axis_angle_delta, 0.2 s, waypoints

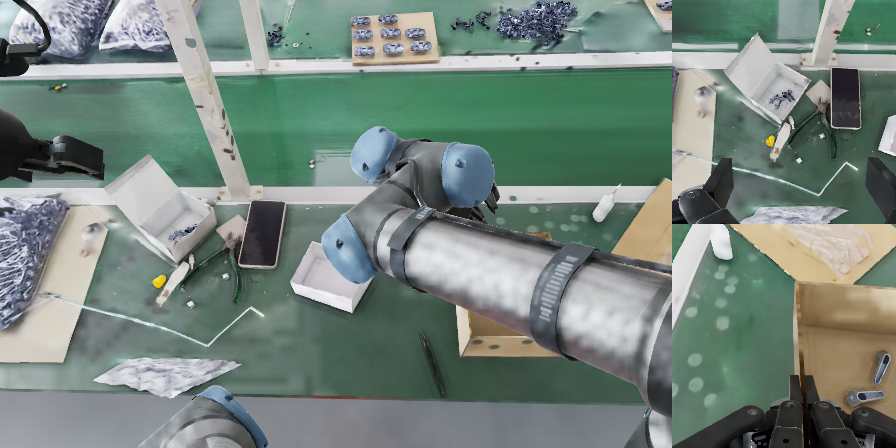R 448 -226 134, 1 -69 -73, -99 -10 8, 4. L 370 367 407, 45 -1 -89, 1 -100 2, 88. Camera -9 -6 851, 56 6 -83, 3 -100 -5

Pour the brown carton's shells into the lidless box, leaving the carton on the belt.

right position: -3.6 6.2 2.2; rotation: 0.66 0.73 -0.20 10.3; gripper: 0.0
